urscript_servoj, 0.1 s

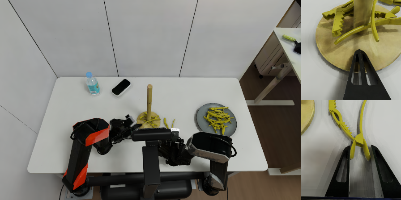R joints 69 105 -25 -24 -60 54, 230 -136 8, 87 -8 -50, -9 -100 -1, 23. L joints -43 118 -18 -82 -12 8, 285 37 15, 54 -76 -37, -82 -58 -2, 0. Camera -151 5 953, 54 -2 -84, -1 -100 2
servoj([1.1995, 1.8380, -0.4298, -0.4228, -1.0474, 0.9363]) # right
rq_move(192) # right
servoj([-0.7568, 2.0591, -0.3105, -1.4355, -0.2050, 0.1370]) # left
rq_move(255) # left

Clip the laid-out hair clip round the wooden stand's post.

servoj([1.2076, 1.7446, -0.5181, -0.2203, -1.0484, 0.9522]) # right
rq_move(254) # right
servoj([-0.7539, 2.0773, -0.2996, -1.3890, -0.2043, 0.1390]) # left
